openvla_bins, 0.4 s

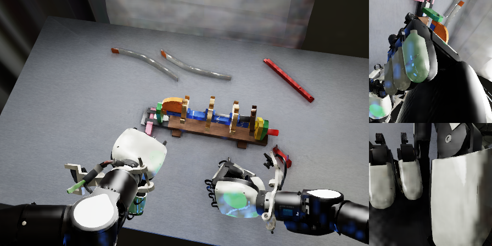R 120 128 722, 1 7 100, 100 -5 0, 15, tips 39 93 67, 42 56 74, 24 77 -1, 40 74 -13, 55 71 -26. L -93 125 621, 12 57 81, 26 -81 53, 89, tips 14 -131 84, 17 -18 93, 15 -74 14, 32 -73 3, 49 -72 -7. Camera 750, 0 -40 -92

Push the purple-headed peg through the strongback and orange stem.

108 106 128 123 161 154 0 128 128 128 128 128 128 128 128 128 128 128 128 128 128 128 152 182 124 97 136 129 255 128 128 128 128 128 128 128 128 128 128 128 128 128 128 128
